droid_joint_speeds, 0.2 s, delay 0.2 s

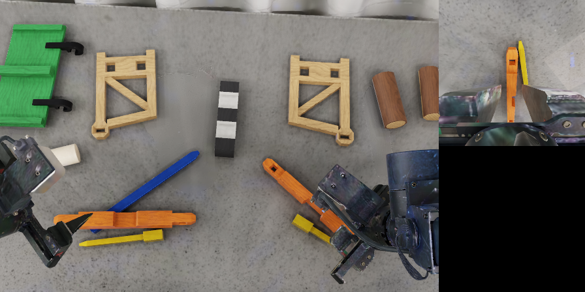R joints 5 116 48 -7 -16 -41, 336 -178 42, 22 26 -94, -74 67 2, 31. L joints 11 105 41 0 37 52, 357 209 124, 47 -55 -69, 77 64 2, 84. Camera 163 2 834, 35 1 -94, 2 -100 0

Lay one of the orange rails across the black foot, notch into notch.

[0.01, 0.13, 0.00, 0.12, 0.00, 0.01, 0.63, 0.00, 0.00, 0.00, 0.00, 0.00, 0.00, 0.00]
